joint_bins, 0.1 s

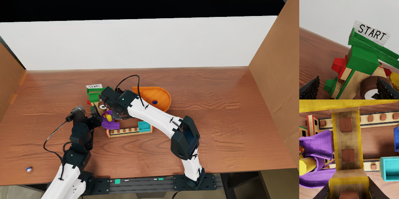R joints 55 109 105 -66 15 49, 296 76 198, 40 9 -91, 9 -99 -6, 31. L joints -18 35 20 7 -23 -25, 291 230 244, 99 11 -13, 14 -93 34, 64. Camera -150 -30 964, 56 -2 -83, -4 -100 0

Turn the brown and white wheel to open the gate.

133 127 122 128 133 132 0 153 126 133 123 153 131 160
